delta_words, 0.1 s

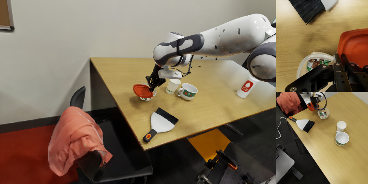R 241 534 829, -2 100 0, -93 -2 -36, 7. Camera 666, 16 56 81, 96 -28 0

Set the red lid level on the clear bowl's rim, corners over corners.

R right 25 up 7 away 52 cw 8 tipright 1 close 7
